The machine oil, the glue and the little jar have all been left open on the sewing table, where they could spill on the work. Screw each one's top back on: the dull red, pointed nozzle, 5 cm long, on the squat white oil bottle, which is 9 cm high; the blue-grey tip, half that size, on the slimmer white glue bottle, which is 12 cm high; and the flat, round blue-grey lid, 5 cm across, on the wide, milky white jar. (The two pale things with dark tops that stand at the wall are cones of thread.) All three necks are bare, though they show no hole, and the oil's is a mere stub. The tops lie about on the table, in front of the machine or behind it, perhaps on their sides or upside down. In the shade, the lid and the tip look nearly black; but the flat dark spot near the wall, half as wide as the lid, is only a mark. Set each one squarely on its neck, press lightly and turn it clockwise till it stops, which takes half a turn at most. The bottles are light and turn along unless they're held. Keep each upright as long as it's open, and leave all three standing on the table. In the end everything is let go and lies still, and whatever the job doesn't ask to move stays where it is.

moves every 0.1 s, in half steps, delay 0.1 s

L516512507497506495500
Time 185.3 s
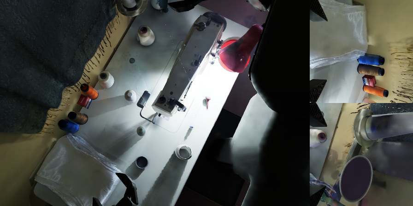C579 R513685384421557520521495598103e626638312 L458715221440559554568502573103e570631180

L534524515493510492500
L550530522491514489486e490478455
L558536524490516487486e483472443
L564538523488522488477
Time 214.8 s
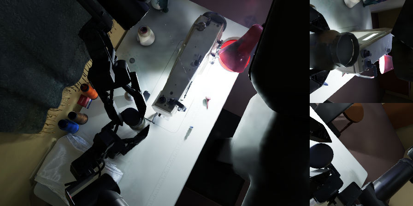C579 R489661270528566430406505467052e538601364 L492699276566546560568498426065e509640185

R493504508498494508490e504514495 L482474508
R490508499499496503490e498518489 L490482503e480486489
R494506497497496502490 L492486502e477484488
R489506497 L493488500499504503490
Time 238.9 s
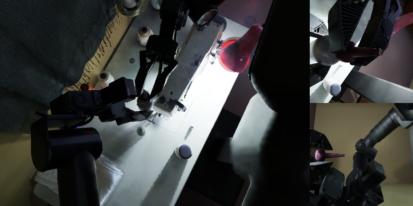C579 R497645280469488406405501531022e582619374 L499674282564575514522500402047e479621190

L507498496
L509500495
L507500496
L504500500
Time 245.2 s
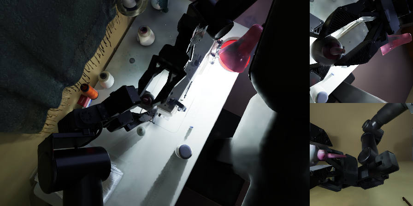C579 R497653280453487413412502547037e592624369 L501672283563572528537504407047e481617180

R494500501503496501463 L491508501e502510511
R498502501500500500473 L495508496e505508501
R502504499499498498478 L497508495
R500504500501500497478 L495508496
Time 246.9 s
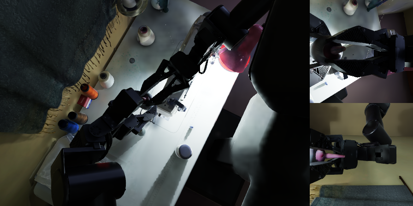C579 R495653281419488443442500582023e603627364 L499674285543573553575503434047e488614168

R503504501496538498490 L499498498500464500490
R502504499499536498490 L498498497500464500490
R502504499499536498490 L499498498501464502490e534504475
R501504502499538498490 L499498498501464502490e536512479
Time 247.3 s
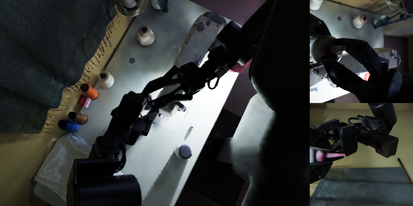C579 R496653281407487466466500594023e608630358 L498674285527573563590503457047e492613163

R501502502498524497523 L504498500500478500490
R501500502498508497523 L506496499
R499496505500502500520 L502494503
R499496505498500501508 L502496503
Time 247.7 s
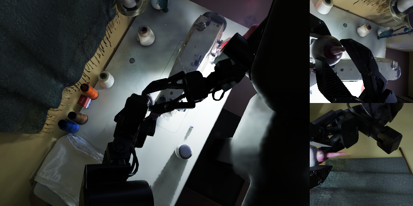C579 R496654280405489472472501596043e610632355 L498674284523574564593503463047e495614162

R518490511 L502496503
R531488514 L502496503
R535488512e531480510
R523492507e523488503
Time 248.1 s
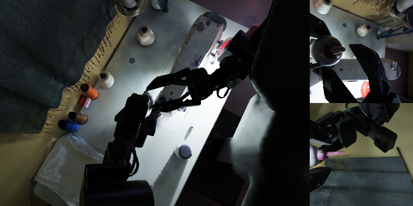C579 R501652282405488472472502596045e613630356 L498674285523573564593503463047e495614162

R514488508
R510482506
R508480507
R507484505
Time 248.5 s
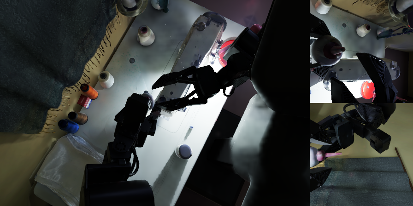C579 R503649283405488472472502596045e616627358 L498674285523573564593503463047e495614162

R506486506
R506486506
R506486506
R505488504
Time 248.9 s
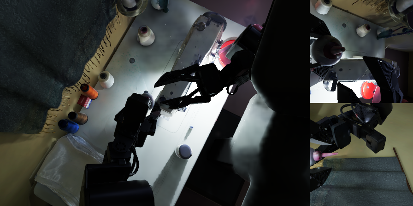C579 R505647283405488472472502596045e617625359 L498674285523573564593504463047e495614162

R502492503
R500496504
hold
hold
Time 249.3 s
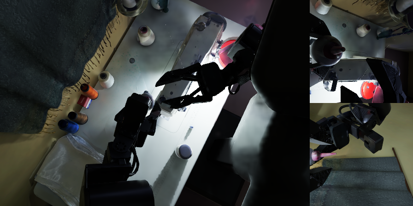C579 R505646284405488472472502596045e617625360 L498674285523573564593504463047e495614162

hold
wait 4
R508516502501500495500 L486522499496498500490
R519534505501500490500 L471542498489494502490
R526544505499500487500 L461558500487490501490
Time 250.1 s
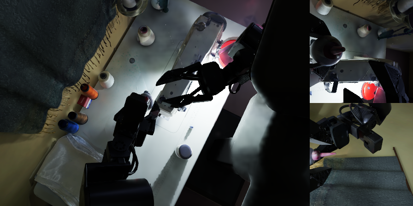C579 R506648284404491473472502596045e618624360 L495678284521576562593503464047e495616164

R529548502500500484500 L460558507491490501490
R528546500500502484500 L460562507491490501490
R532548500502502483500 L465564507496490500490
R537550499501500481500 L468566509500488500490
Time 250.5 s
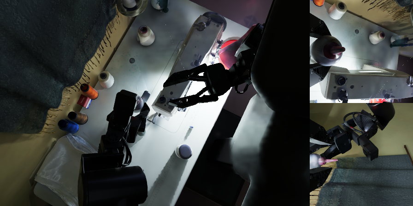C579 R513659285404503474474505596045e621621361 L486691287515579560596502472047e495622169

R537552499502500480500 L470570504499488498490
R537550497502500480491 L482574506499490498490
R539548496502502480491 L484576512497488499490
R539546496502502480493 L492578514498488497490
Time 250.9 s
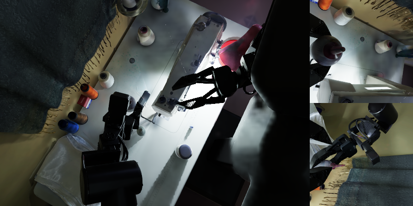C579 R519667285404514475475506597039e623619362 L482703288511579560598502479047e498627173

R539546496501498481500 L493572520499490498490
R540546497502496483500 L497574523499490498490
R540550497502496483500e517488497 L499570526499490498490e531542542
R539552496502496483500e518492494 L498570529499488498490e532542544
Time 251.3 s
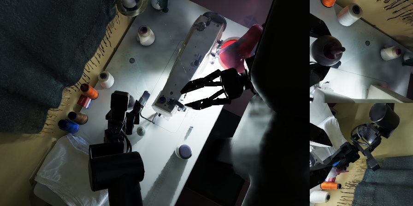C579 R527677285408527473474509596037e625616362 L479719294506579561599502487047e502635181

R536552498503498482500 L503568533501488497490
R533550497504498484500 L501568534500488500490
R531550494504496486500 L501568534499488498490
R532556491504496486500 L501566537499490498490
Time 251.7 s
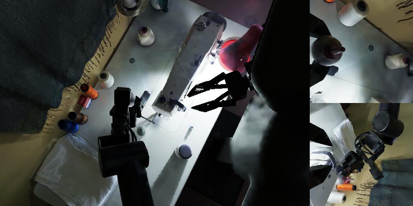C579 R533686285411536472474509596037e627616361 L479730300502579561600502495047e507641190

R529554490503496485500 L498566536500490500490
R528560484503496485500 L500564523500494500490
R527568482505496485500 L502562508
R520552486503496489500 L499544498
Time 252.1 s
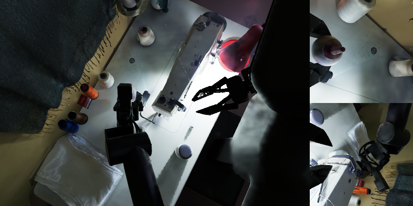C579 R538698282416546472472508596037e627618359 L479743305499579562600502500047e509644199

R516552484504498491500 L501528497
R515564482508498491500e506526466 L500520500
R513552483507498492500 L501516497
R513552486507500492500 L501510497
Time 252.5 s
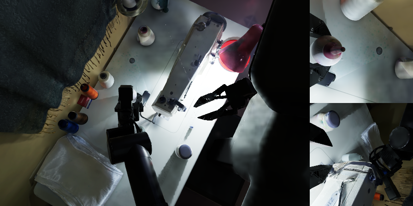C579 R541710279420553473471506596037e627623353 L479747305499579561600502500047e510645202

R515564482507498492500 L499504498
R513552483505498493500
R513550483505498493500 L501502497500500500530
R511552482505498493500 L501502497500500500530
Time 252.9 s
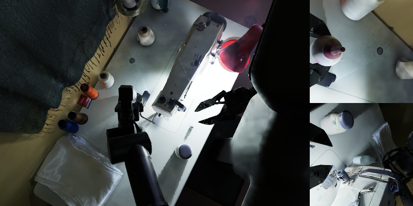C579 R544719277423558474471504596037e627626349 L479747305499579562600502500048e510645202

R511552482506498494500 L501504497500500500527
R506530490 L500504496497498499512
R507524492502500496500
R507526492504500495500 L502498503
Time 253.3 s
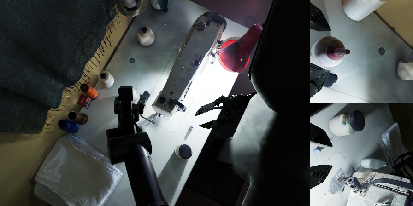C579 R545727275425561475470502595037e626630345 L479748304498580560600502500076e510645202

R506526490
R504520491501498497500
R505518493
R503516494502498499500e504506484
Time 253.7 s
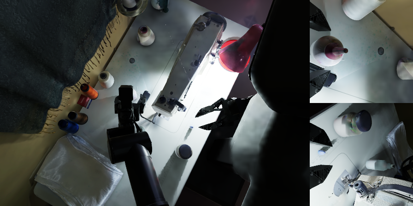C579 R546731273426563476469500595037e625632342 L479748305498579561600502500076e510645203

R504514491503500498500e504504484
R504514495
R503514494501500497500
R504510495
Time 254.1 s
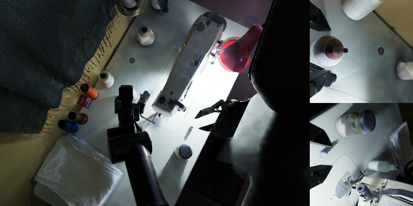C579 R547734273426564477470499595037e625633340 L479748305498579561600502500076e510645203

R501504495
R501502497
hold
R501502497
R502502496
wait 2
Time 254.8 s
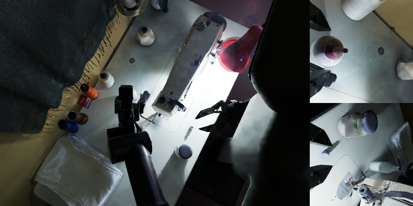C579 R547734272427564477470499595037e625633339 L479748305498579561600502500076e510645202

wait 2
R490516494 L499480491
R481532490 L500462484
R472540491 L496446473503500501500
R472542496 L496438465
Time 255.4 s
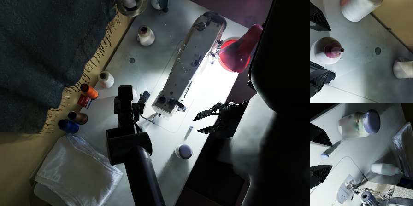C579 R544741270427564476469500595037e622637335 L479739302498579562600501501076e510643195

R476534498 L497450467502500499500
R481526499 L494456466512496488500
R483524498 L494458457520492479500
R488514503500500500464 L487462445524488481500
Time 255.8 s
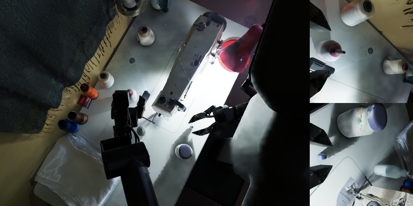C579 R541746269427564476469500595031e618640331 L478728297503571571600492504076e511640184

R493504504500500500464 L493466444527488482500
R496500505501500502474 L507470440528490484494
R498500504501500502487 L515474434527490487494
R499500503500500500487 L528478428525490492493
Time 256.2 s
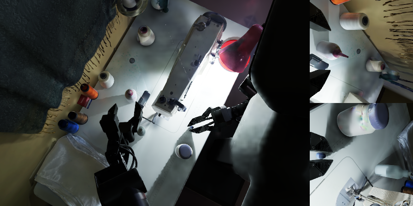C579 R540746269427564476469500595014e617640331 L478719289504554584598481508072e516637175

R498498501500500500487 L534482427524492498500e557484455
L534490439518494499500e549488469
R501488502 L534500439510496501500
R501476502 L537498437508498507500
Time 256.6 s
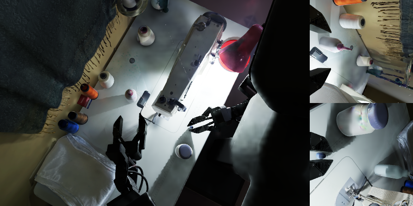C579 R540746269427564476469500595014e618640332 L483714278500541591598481509068e524634168

R500470500 L538502427508500509500
R499460494500494500490 L534526427497502511500
R496452489499488498490 L526548434485504511500
R494450485499488498490 L516546444485504511500
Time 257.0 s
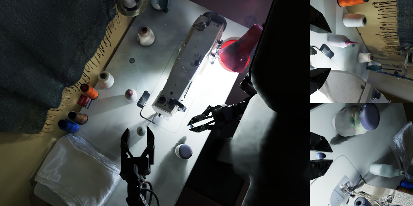C579 R539737269429565473464499593014e620637337 L490719264497542591599490508068e528631163

R494466490500492500490e514486515 L510530462491504508500
R496474489500490500490e509490511 L503528470490504506500
R498480489499488498490 L500530477490504506500
R495478491500488500490 L500530479489504504500e504502502
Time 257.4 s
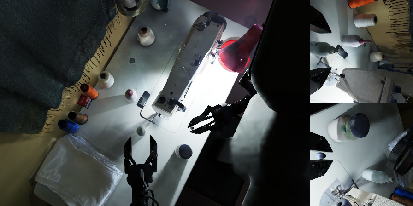C579 R538733267431565468458500591014e621635340 L491724259497547588600495506068e529630163

R495482491500490500490 L500524484491502505500
R497484490500492500490 L499516487495500503500
R498488492 L502516487496502500500
R499490494500494500490 L500516488495502503500
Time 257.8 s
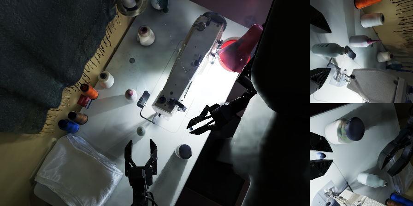C579 R537729266433565465453499588014e621634343 L491728256497551586600497505068e529631163

R500490493499492498490 L499514491495502503500
R499488494499494498490 L500514493495502503500
R499490494500496500490 L500512493
R501494495 L500508496
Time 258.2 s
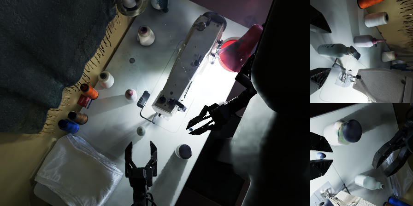C579 R537728265434566463450500587014e620633345 L491730255497554584600499504068e529631163

R502498496 L501504497
R503500498
R503500498
R502500496
hold
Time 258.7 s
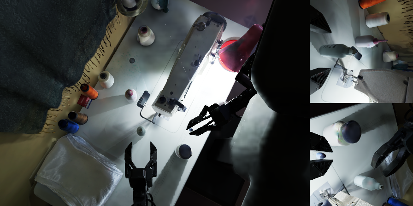C579 R537728265435566462450500587014e620633345 L491730255497554584600499504068e529632164

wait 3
R498490497500494500490 L501510513
R495480491499488498490 L502518527
R491472492500486500490 L499524542
R489468490502486499490 L498528548
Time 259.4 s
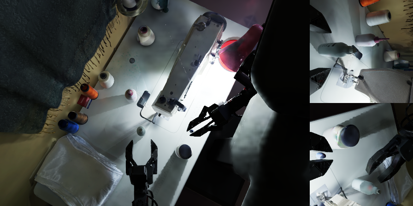C579 R536725263438566458444500583014e619633347 L491734259497554584600499503068e529634167

R489462485502482499490 L496526549
R485454483500478500490 L495524547
R485452486500476500490 L496518533
R483450487501476502490 L497510523
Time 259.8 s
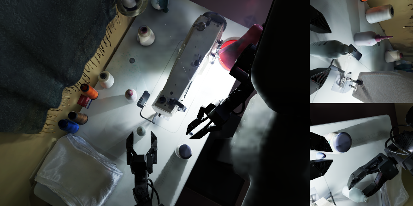C579 R535717259447568449432501573014e616631352 L491739267497554584600499503068e528639174

R483448487499478503490 L497504511500500500460
R486448487498478501490 L499500505500500500460
R485448490501478502490 L501500502499500498460
R483446491499478503490 L501500502499500498460
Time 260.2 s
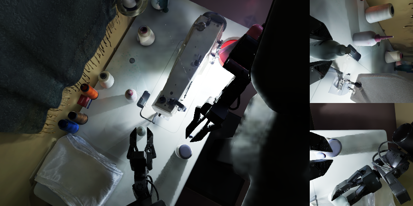C579 R533707257456568441420501561014e611630357 L490739268498554584600499503035e528640176

R482448492499476503490 L500500500500500500466
R480452498501476502490e473500513 L500500500500500500466
R476450498499478503490e472500512 L500482500500500500466
R469450499498480504490 L500466500
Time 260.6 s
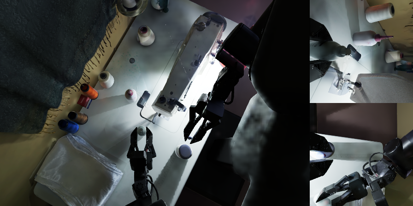C579 R532698255467567434411502545014e605630360 L491739269498555584600499503035e527639174

R465454507498478504490 L499448503501510502490
R460456512498478501490 L498440504500518500490
R455458515499478503490 L492448509501528502490
R454458513498478504490 L490462511501534502490
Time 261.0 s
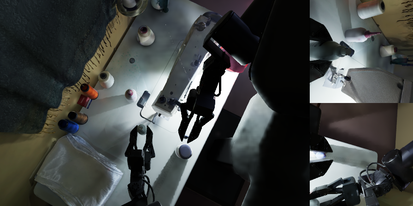C579 R526688256481566427404503527014e595629364 L492728270512554583599498488035e523635170

R455460517498478501490 L485466514501536502490
R450460522499478503490 L480466514500536504490
R449460523499480503490 L480464514500536504490
R449462523499480503490 L481464516501536502490
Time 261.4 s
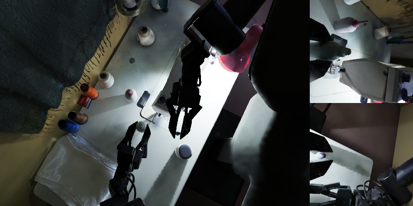C579 R518681260494565424401504511014e584627366 L492721272534554577592498461035e514635173

R449460523498478504490 L481464516501534502490
R450458525498478504490 L481462516502534503490
R449458527499478503490 L484460516502536503490
R448458526499478503490 L483462515502536503490
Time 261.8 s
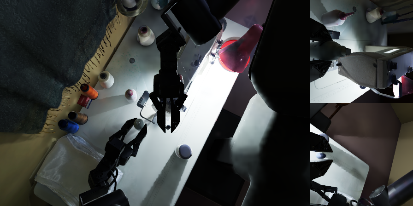C579 R511673264508564423400504493014e573625366 L490715273553554566579498439035e504635179

R446458527500480504490e445490493 L483460515502536503490
R446458527500480504490e447490489 L483460515501534502490
R447456524498478504490 L483458515503534501490
R445456525499478505490 L485456514503534501490
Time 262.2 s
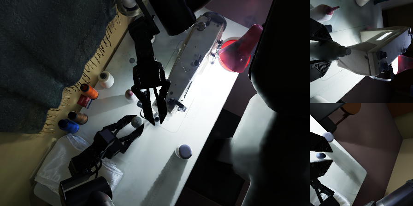C579 R503666269518563425402502478014e563623365 L490708273566554552563498422035e497634186

R439468519500482504490 L486454513501534502490
R440480512500486504490 L486456513502532503490
R456490505499492503490 L488468512504520502490
R469496502500494500490 L492470509503510501490
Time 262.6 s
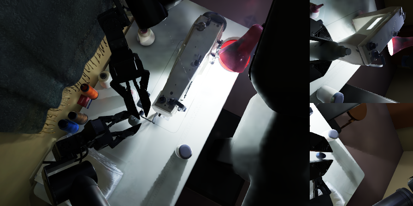C579 R493662272525564427405500468014e552620362 L488701274575554537545499411035e491634194

R477500500500494500490 L498470504500508500490
R476500498 L498470504500506500490
R481500499501498502490 L497476502501504502490e476478491
R486500499501496502490 L496482500501504502490e474476492
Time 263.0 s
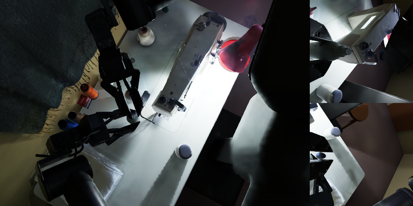C579 R489662272527564428406500465014e547619359 L488695275577553534541499409035e489632195

R487500498 L493484495499506503490
R487500498 L496482500
R488500500500498500490 L498482501500504500490
R488500500 L497484499e482482497
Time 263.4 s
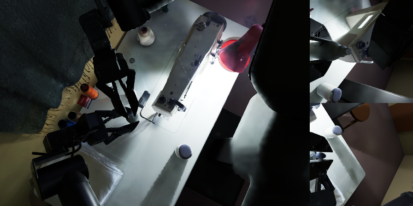C579 R486662272528564429407500463014e545618357 L488692275578554532538499408035e485629193

R493500500 L497488502e480482498
Re493488504 L495496499
Re494488506 L496498500
L498498501
